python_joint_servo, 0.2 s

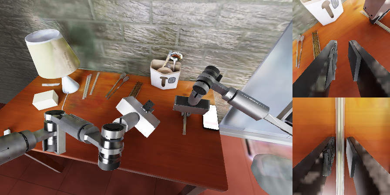R joints -29 74 52 -82 30 94 64, 623 -138 16, 34 -3 -94, -10 -100 0, 19. L joints 22 91 -20 -106 -3 107 -58, 533 47 142, 73 -19 -66, -51 -79 -34, 18. Base. Head 6 48. Camera 174 4 621, 66 9 -74, 12 -99 -2
right.servo_j([-0.498, 1.291, 0.916, -1.431, 0.520, 1.647, 1.116])
right.gripper.move(0.019)
left.servo_j([0.381, 1.595, -0.353, -1.852, -0.059, 1.870, -1.016])
left.gripper.move(0.018)
base.move(0.000, 0.000, 0.000)
head.move(0.105, 0.837)

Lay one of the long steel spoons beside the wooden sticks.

right.servo_j([-0.493, 1.291, 0.916, -1.435, 0.524, 1.657, 1.116])
right.gripper.move(0.018)
left.gripper.move(0.017)
base.move(0.000, 0.000, 0.001)
head.move(0.102, 0.836)
